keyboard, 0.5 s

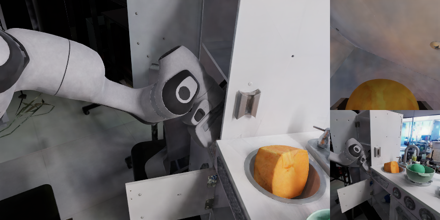R 193 491 626, 64 75 -15, -67 46 -59, 56. Camera 540, 0 56 83, 100 0 0

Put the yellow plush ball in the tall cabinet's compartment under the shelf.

> a1 z12
